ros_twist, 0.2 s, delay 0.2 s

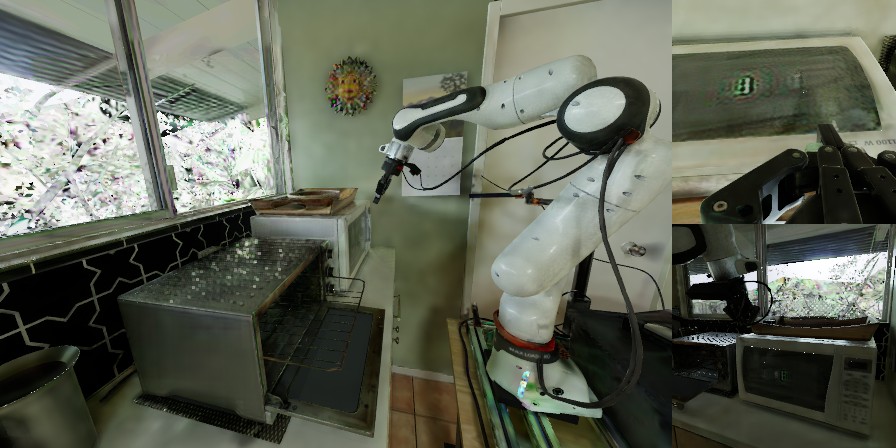R 430 -235 354, 42 5 -90, -2 100 5, 0. Camera 241 661 477, 36 -90 -23, -93 -36 -4

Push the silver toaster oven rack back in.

twist: {linear: {x: 0.020, y: 0.414, z: -0.131}, angular: {x: -0.02, y: 0.09, z: 0.06}}
gripper: {position: 0.000}
